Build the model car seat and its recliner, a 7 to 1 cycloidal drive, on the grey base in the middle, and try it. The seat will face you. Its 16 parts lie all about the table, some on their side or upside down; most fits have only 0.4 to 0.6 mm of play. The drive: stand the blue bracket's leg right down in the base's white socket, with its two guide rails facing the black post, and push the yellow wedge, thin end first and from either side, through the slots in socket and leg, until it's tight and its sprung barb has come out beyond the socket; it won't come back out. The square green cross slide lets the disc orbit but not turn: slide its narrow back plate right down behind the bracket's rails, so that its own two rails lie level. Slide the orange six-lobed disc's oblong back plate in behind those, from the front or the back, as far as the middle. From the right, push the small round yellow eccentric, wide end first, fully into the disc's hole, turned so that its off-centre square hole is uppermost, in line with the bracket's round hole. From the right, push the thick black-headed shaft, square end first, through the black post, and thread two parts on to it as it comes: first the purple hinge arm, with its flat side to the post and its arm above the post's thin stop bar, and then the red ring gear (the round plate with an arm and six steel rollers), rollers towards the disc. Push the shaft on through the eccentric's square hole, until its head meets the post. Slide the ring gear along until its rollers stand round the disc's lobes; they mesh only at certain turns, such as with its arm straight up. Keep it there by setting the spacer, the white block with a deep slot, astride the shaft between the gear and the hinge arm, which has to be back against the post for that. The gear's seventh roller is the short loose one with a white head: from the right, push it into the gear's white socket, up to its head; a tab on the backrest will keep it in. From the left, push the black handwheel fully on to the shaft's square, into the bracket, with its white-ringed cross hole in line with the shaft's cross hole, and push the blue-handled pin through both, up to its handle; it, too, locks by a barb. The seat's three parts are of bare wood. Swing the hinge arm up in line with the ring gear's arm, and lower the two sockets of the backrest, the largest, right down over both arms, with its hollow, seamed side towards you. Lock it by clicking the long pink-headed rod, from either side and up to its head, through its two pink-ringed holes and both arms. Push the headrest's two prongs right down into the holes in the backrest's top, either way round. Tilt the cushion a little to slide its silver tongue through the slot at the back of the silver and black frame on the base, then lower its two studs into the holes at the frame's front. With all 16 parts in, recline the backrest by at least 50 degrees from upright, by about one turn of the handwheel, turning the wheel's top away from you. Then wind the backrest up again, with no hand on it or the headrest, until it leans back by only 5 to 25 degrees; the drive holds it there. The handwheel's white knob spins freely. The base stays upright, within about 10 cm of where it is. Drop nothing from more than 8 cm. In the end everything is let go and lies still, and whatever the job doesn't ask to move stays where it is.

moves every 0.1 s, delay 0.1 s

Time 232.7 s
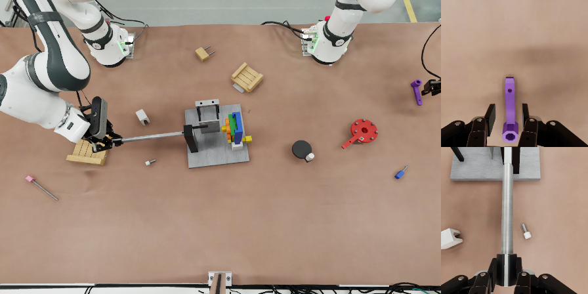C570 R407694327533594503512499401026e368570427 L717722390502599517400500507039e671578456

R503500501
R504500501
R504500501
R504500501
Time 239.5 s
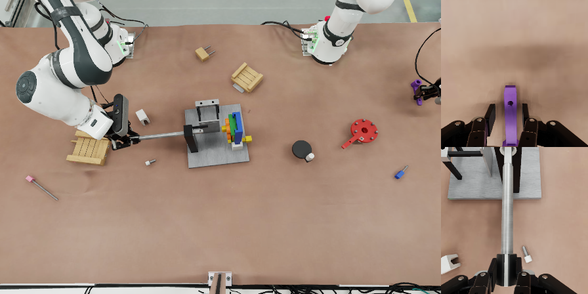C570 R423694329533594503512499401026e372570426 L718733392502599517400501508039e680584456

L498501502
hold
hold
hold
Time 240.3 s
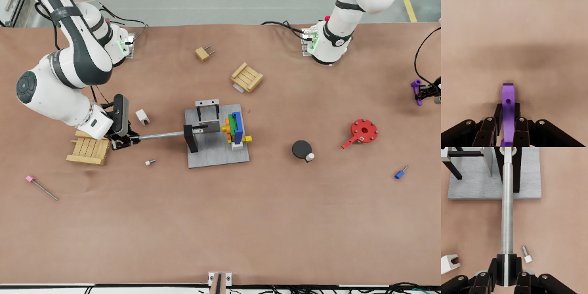C570 R423694329533594503512499401026e372570426 L718733393502599517400501507017e679584456

L500500499500500500485
L500500499500500500485
L500500499500500500485
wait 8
L499480499500498501490
L498460499500496501490
L494440500499489503490
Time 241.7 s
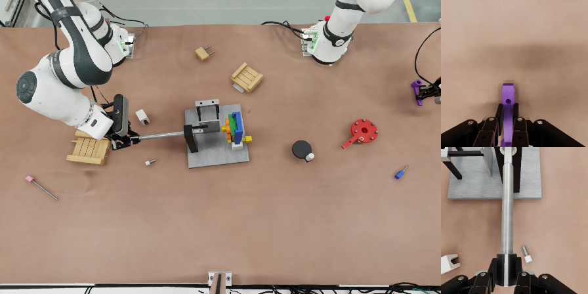C570 R423694329533594503512499401026e372570426 L717732391501599516400500506016e678583456

L491427506500484504490
L487423511501480505490
L486428514501479505490e420461485
L489450514502485503490e438473485
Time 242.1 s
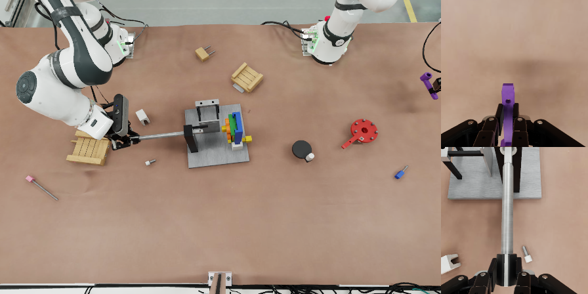C570 R423694329533594503512499401026e372570426 L715711388493599511401495487016e664574457

L490460513502487504490
L489470510501489505490
L487457504499485507490
L485442499498480509490
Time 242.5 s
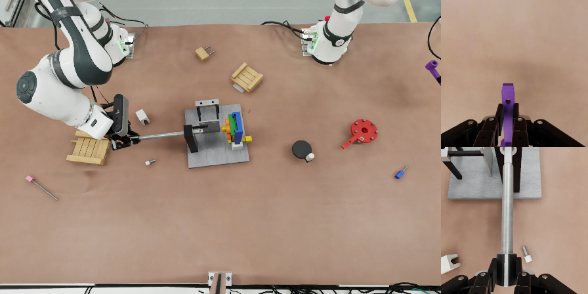C570 R423694329533594503512499401026e372570426 L712698391491598515404495473016e650567456

L482427492495475510490
L479417487493474511490
L476414486492473512490
L480436489492481510490
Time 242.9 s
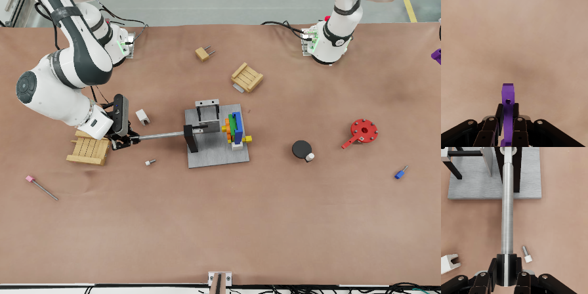C570 R423694329533594503512499401026e372570426 L708681391483597515414492450016e648567464

L486460492493489508490
L490480495494495506490
L491489496496498505490
L492491496496499504490
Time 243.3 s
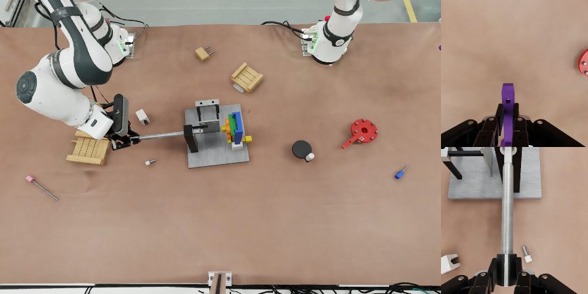C570 R423694329533594503512499401026e372570426 L706670390477597509420487441016e649569472

L492491496496499504490
L494491496496499504490
L496492498497500503490
L499493499
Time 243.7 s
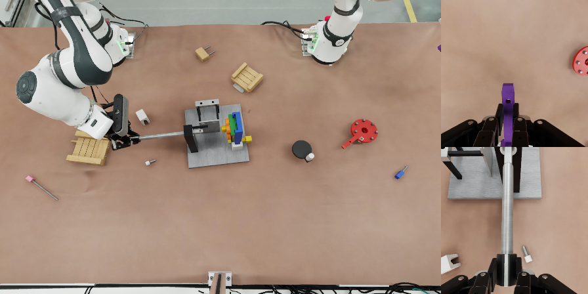C570 R423694329533594503512499401026e372570426 L704669389474596508422484440016e649569473

L500496500
hold
hold
hold
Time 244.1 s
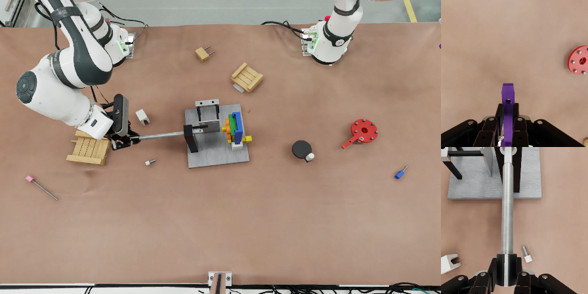C570 R423694329533594503512499401026e372570426 L704668389473596506422482440016e649569475

L501502500
L501502500
L501502500
L501502500
L501502500
L501502500
L501502500
L490482497502492502490
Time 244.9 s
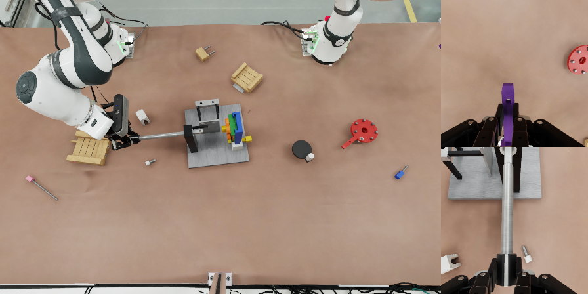C570 R423694329533594503512499401026e372570426 L704668389473596505422481441016e649569475

L480462493503484505490
L467447488504478507490
L460440484504475507490
L458448484504476506490
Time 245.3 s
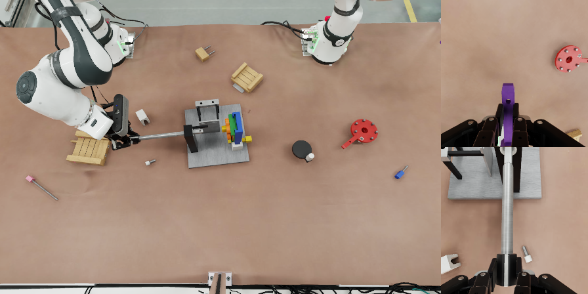C570 R423694329533594503512499401026e372570426 L697659386466594505431479430016e648569475

L459459486504478506490
L460468487504479506490
L472479493502485504490
L471485492503485504490
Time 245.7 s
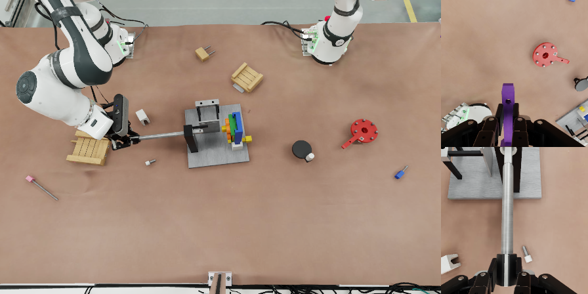C570 R423694329533594503512499401026e372570426 L685647380459591502448478418016e646569477

L466487490503484505490e492501510
L458489488504482506490
L468493493504486504490
L467496493504486504490
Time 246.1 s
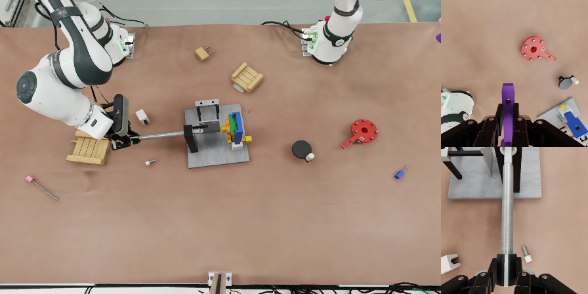C570 R423694329533594503512499401026e372570426 L675643376454589499460478411016e645569477

L464498491505485505490
L457498488505482506490
L468500491503486504490
L467501491503485504490
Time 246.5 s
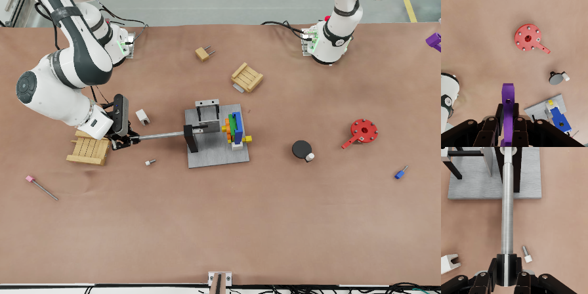C570 R423694329533594503512499401026e372570426 L664642372449586499471482406016e643568477

L464500490504484504490
L458500489505482505490
L468500492504485503490
L466501493504485504490
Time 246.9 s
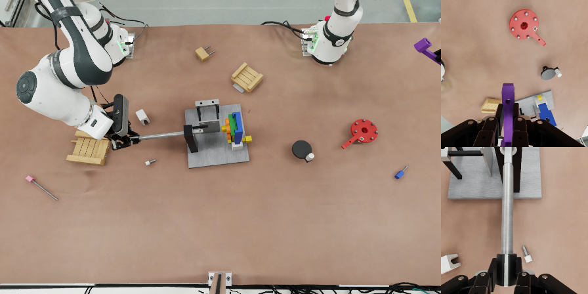C570 R423694329533594503512499401026e372570426 L654642368444583498483486402016e642568478

L464501493504484505490
L458500492505482506490
L468501495504485504490
L466501496505485504490
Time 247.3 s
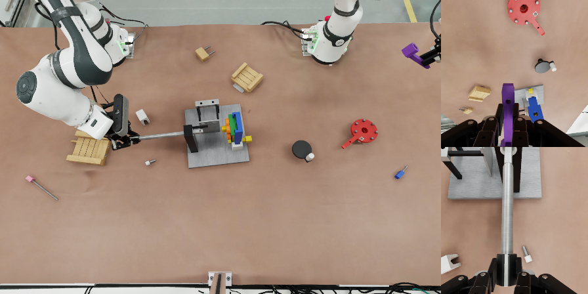C570 R423694329533594503512499401026e372570426 L643642365439579495495490401016e641568480

L464500495506484505490
L458500494507483506490
L468501497505486504490
L467502497506486504490
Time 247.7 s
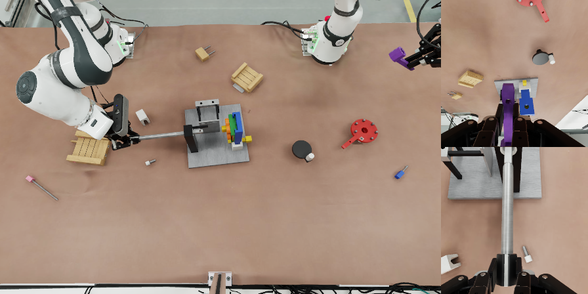C570 R423694329533594503512499401026e372570426 L631642363435576494506497400016e640569481

L464501497506484505490e490504517
L458501496508483506490e489504517
L469502498506486504490
L469503499506486504490
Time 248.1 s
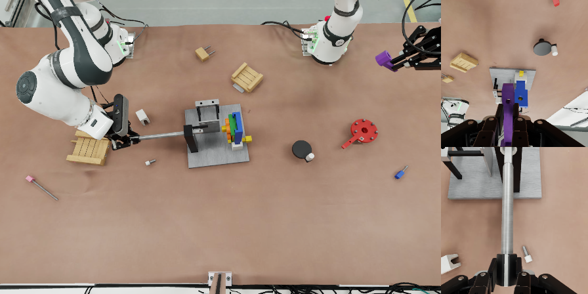C570 R423694329533594504512499401026e372570426 L619642361431572492516505401016e638569482

L466502499507485505490
L459501498509483507490
L469502500507487504490
L468502500507487505490
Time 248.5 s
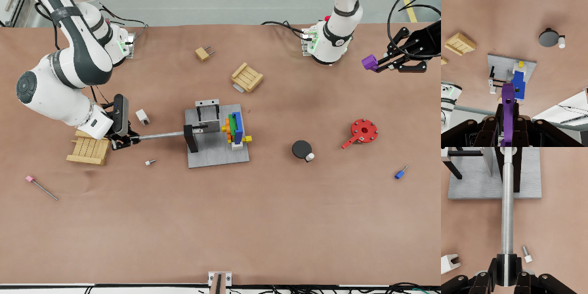C570 R423694329533594504512499401026e372570426 L608642360427567490526513404016e637569484

L465501500508486506490
L458501499509484507490
L467502501507488504490
L466502501508488505490
